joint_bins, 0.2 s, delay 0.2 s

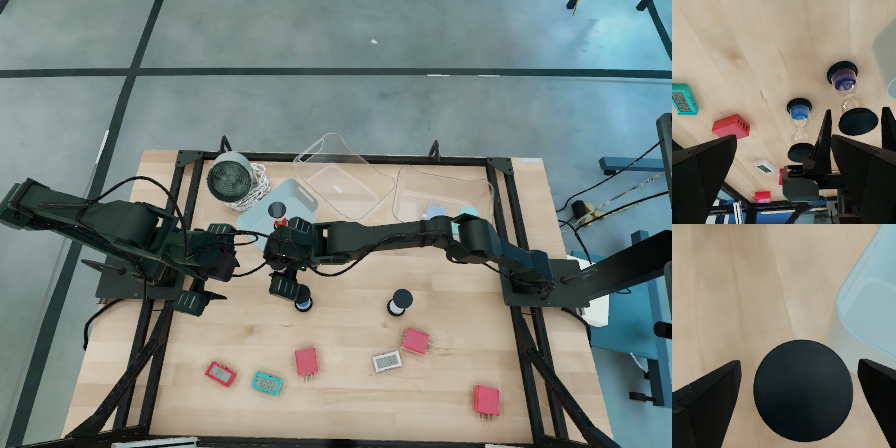R joints 2 140 122 -33 7 9, 17 163 93, 12 63 -77, 98 -19 -1, 65. L joints -13 55 53 -62 0 0, -53 251 174, -10 -41 -90, 97 -25 0, 69. Camera -262 24 935, 41 0 -91, 2 -100 1

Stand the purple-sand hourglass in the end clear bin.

128 128 128 128 129 128 77 128 128 128 128 128 128 223
